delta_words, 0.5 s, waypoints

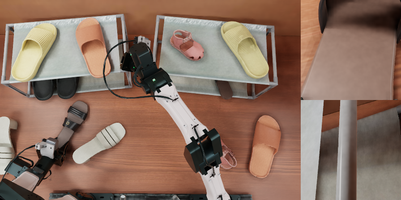R -94 774 403, -49 57 66, 80 59 8, 12. L -382 953 89, 26 53 81, 95 0 -31, 50. Camera 969, 0 96 28, 100 0 0

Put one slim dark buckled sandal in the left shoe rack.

R right 0 close 12 L up 34 tipaway 0 close 21
